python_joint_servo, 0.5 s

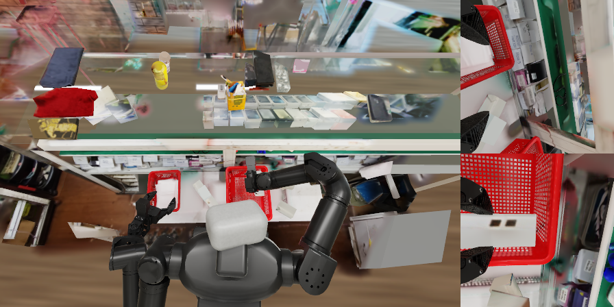R joints -108 -26 136 -119 -155 -5 -64, 384 -134 109, 26 -23 -94, 9 -96 26, 43. L joints 56 6 49 -161 28 48 -32, 271 334 230, 80 -22 -56, -26 -97 1, 92. Camera 51 7 1280, 40 2 -92, 6 -100 0
right.servo_j([-1.883, -0.448, 2.374, -2.082, -2.702, -0.082, -1.113])
right.gripper.move(0.043)
left.servo_j([0.981, 0.106, 0.849, -2.809, 0.494, 0.836, -0.566])
left.gripper.move(0.092)

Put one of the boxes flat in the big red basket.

right.servo_j([-1.844, -0.421, 2.385, -2.049, -2.689, -0.100, -1.106])
right.gripper.move(0.000)
